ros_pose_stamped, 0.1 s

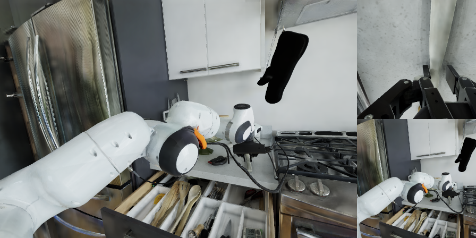R 852 -297 16, 43 -4 -90, -8 99 -8, 25. Camera -40 -362 416, 87 46 -17, 45 -89 -9
pose: {position: {x: 0.8520, y: -0.2968, z: 0.0160}, orientation: {x: -0.050, y: 0.974, z: -0.031, w: 0.219}}
gripper: {position: 0.0246}

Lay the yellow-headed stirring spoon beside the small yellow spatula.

pose: {position: {x: 0.8535, y: -0.3001, z: 0.0153}, orientation: {x: -0.051, y: 0.974, z: -0.037, w: 0.218}}
gripper: {position: 0.0003}
